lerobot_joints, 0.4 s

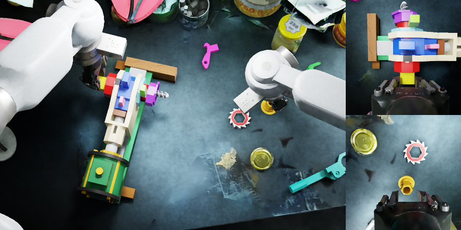R joints -9 39 -51 96 -33 -24 -81, 455 -320 54, 11 -23 -97, 92 39 1, 43. L joints -28 -72 95 -62 -28 12 66, 577 103 127, -3 -1 -100, -89 45 2, 33. Camera 91 33 1278, 30 -7 -95, -23 -97 0
{"right_j1.pos": -9.2, "right_j2.pos": 38.8, "right_j3.pos": -50.8, "right_j4.pos": 95.8, "right_j5.pos": -33.4, "right_j6.pos": -23.8, "right_j7.pos": -80.9, "right_grip.pos": 42, "left_j1.pos": -27.6, "left_j2.pos": -72.0, "left_j3.pos": 94.9, "left_j4.pos": -61.6, "left_j5.pos": -28.1, "left_j6.pos": 11.6, "left_j7.pos": 65.5, "left_grip.pos": 32}

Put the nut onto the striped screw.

{"right_j1.pos": -7.5, "right_j2.pos": 39.4, "right_j3.pos": -56.0, "right_j4.pos": 93.3, "right_j5.pos": -30.8, "right_j6.pos": -24.0, "right_j7.pos": -76.6, "right_grip.pos": 41, "left_j1.pos": -27.6, "left_j2.pos": -72.0, "left_j3.pos": 94.9, "left_j4.pos": -61.6, "left_j5.pos": -28.1, "left_j6.pos": 11.6, "left_j7.pos": 65.5, "left_grip.pos": 0}
